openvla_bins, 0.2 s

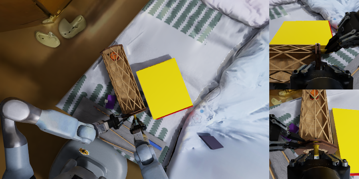R 5 171 1278, -14 -47 87, 94 -34 -3, 13. L -42 158 1290, 69 -23 68, 35 94 -4, 16. Camera 1460, 0 -5 -100

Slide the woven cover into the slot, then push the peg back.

128 129 128 128 128 128 0 128 126 128 128 128 127 34
